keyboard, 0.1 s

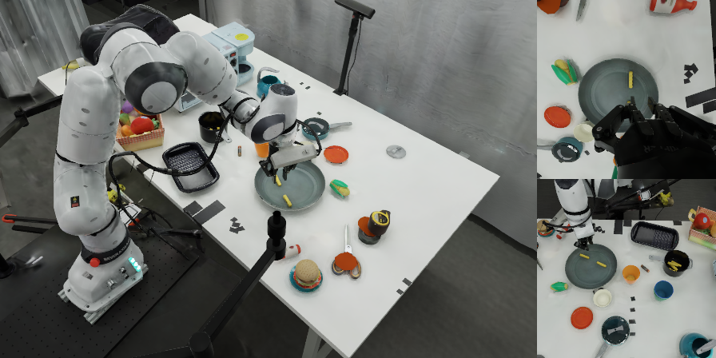R 36 1002 928, -1 100 -3, -92 -2 -38, 34. Camera 1110, 0 74 68, 100 0 0

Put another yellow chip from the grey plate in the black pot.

> d3 f10 s3 x1
